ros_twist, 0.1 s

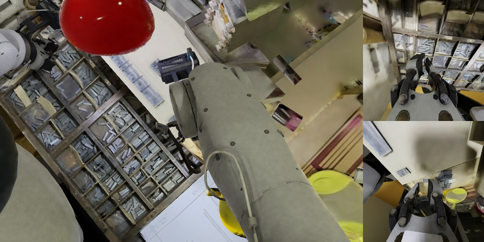R 354 -71 134, 1 3 -100, 91 -42 0, 21. L 243 317 -63, 34 3 -94, 8 -100 0, 1. Camera 231 -146 952, 13 13 -98, 73 -68 0

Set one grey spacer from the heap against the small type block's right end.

right_twist: {linear: {x: 0.000, y: 0.000, z: 0.000}, angular: {x: 0.00, y: 0.00, z: 0.00}}
right_gripper: {position: 0.022}
left_twist: {linear: {x: 0.000, y: 0.000, z: 0.000}, angular: {x: 0.00, y: 0.00, z: 0.00}}
left_gripper: {position: 0.000}
